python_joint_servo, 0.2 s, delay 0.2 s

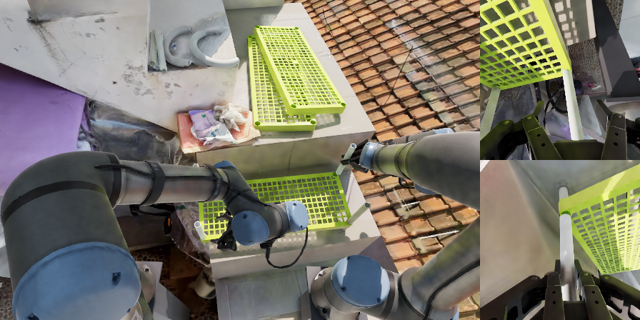R joints -108 -102 -130 -35 136 90, 432 -390 190, 25 67 -70, -94 33 -3, 19. L joints -146 -101 -124 -81 120 32, 167 57 164, 13 70 -70, -99 16 -2, 70. Camera -153 -29 1019, 57 2 -82, 3 -100 0
right.servo_j([-1.889, -1.779, -2.271, -0.617, 2.369, 1.579])
right.gripper.move(0.019)
left.servo_j([-2.550, -1.758, -2.158, -1.422, 2.088, 0.554])
left.gripper.move(0.070)

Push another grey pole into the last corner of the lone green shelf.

right.servo_j([-1.891, -1.789, -2.285, -0.583, 2.370, 1.575])
right.gripper.move(0.000)
